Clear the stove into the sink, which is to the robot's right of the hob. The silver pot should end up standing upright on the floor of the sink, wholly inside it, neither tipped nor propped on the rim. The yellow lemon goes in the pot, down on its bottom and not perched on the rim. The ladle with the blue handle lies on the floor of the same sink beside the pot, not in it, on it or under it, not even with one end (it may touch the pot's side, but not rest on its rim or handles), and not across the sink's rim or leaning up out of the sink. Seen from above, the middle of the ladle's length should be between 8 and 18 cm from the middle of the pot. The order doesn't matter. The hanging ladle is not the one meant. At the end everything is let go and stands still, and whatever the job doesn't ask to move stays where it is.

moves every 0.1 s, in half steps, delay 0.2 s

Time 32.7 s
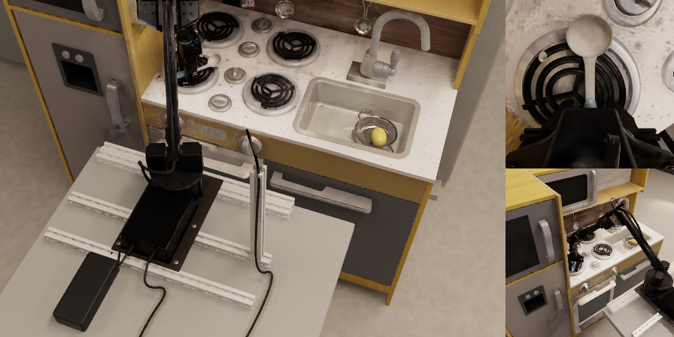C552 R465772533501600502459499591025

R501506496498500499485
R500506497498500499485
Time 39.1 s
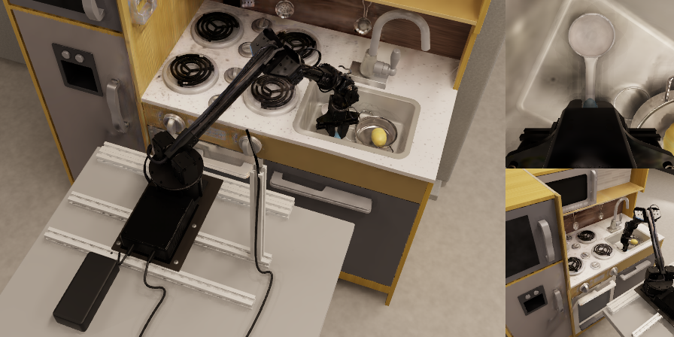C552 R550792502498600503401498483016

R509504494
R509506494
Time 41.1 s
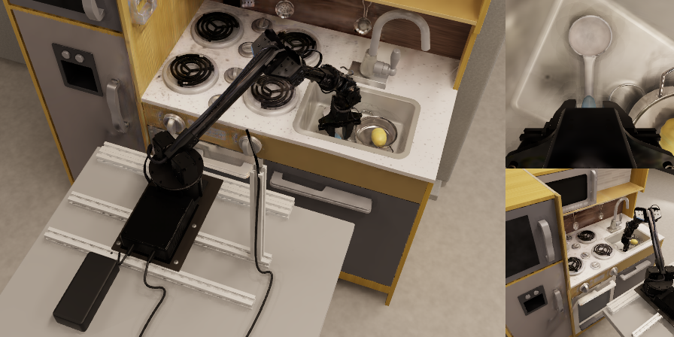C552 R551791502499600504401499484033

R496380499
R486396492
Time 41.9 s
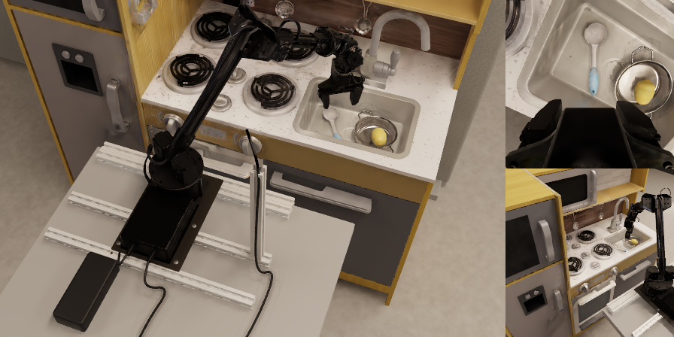C552 R549762500500600506401501484055

R493496500
R496496499
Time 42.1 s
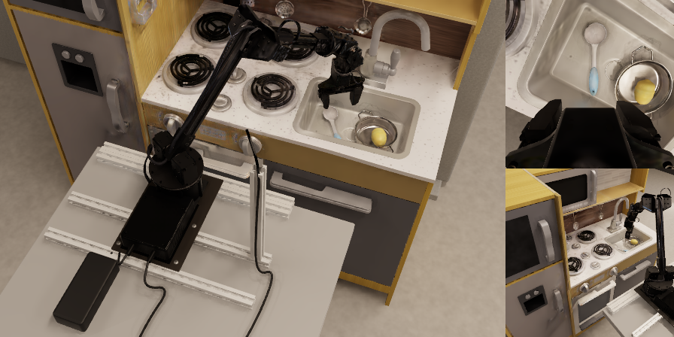C552 R549762500500600506401501484055

R497496500
hold
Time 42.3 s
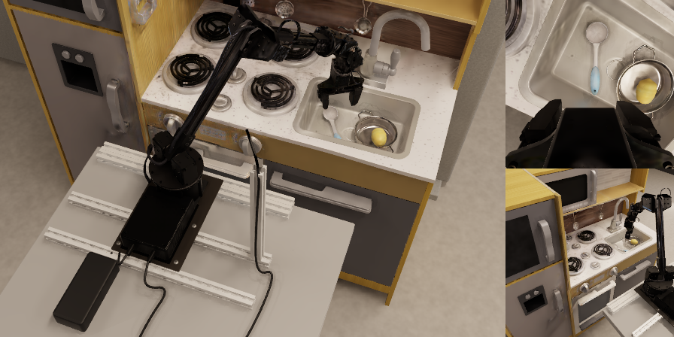C552 R549762500500600505401500484055

hold
hold
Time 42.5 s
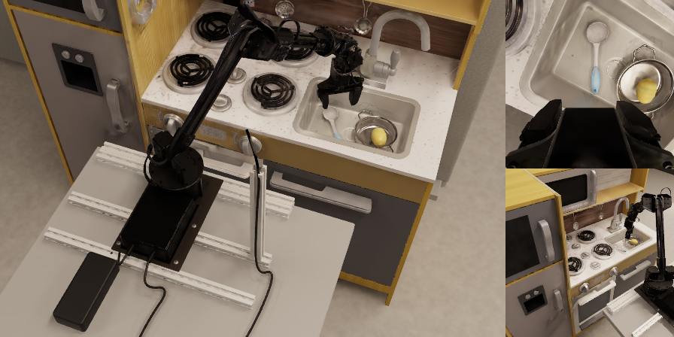C552 R549762500499600505401500484055

hold
hold
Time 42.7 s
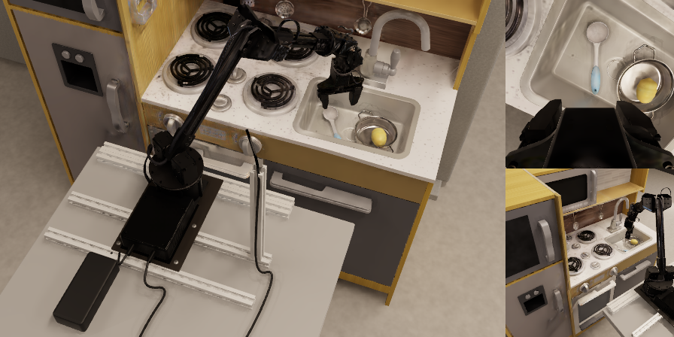C552 R549762500499600505401500484055

hold
hold
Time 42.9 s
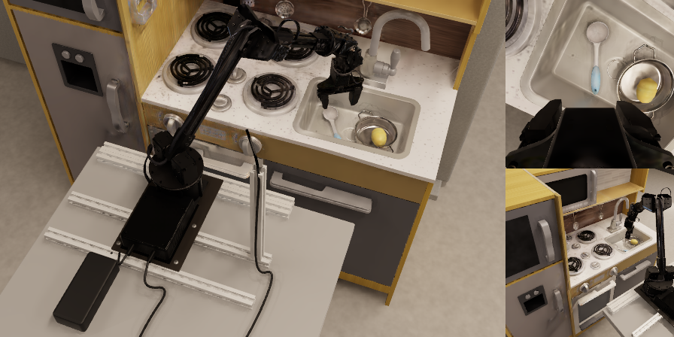C552 R548762500499600505401500484055

hold
hold
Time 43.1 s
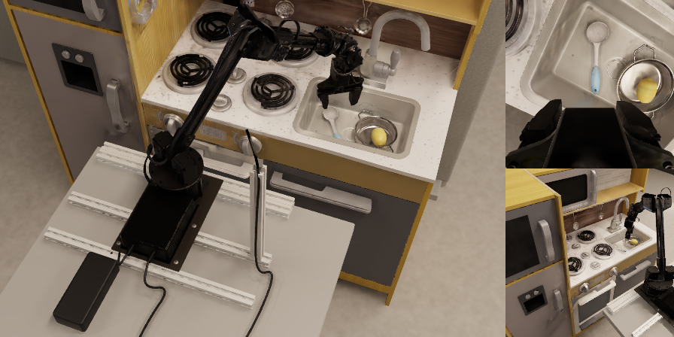C552 R548762500499600505401500484055

hold
hold
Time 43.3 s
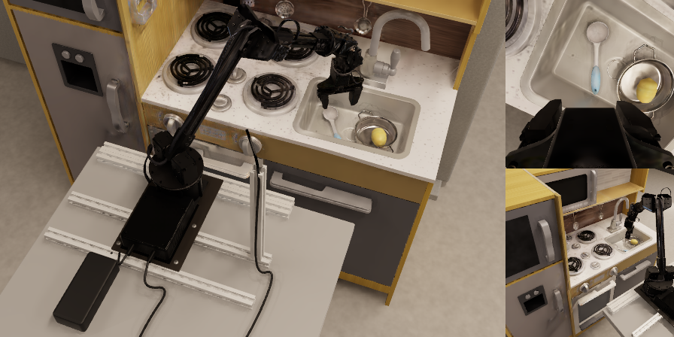C552 R548762500499600505401500484055

hold
hold
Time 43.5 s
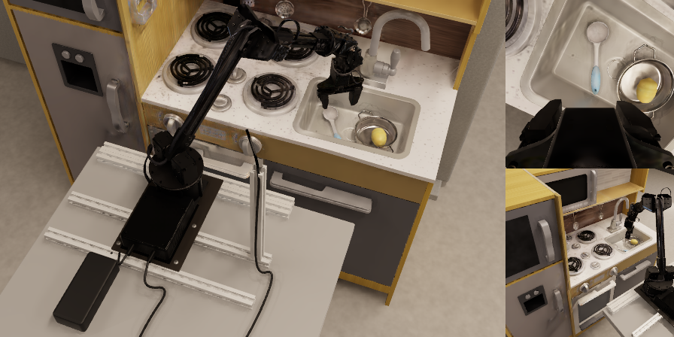C552 R548762500499600505401500484055

done
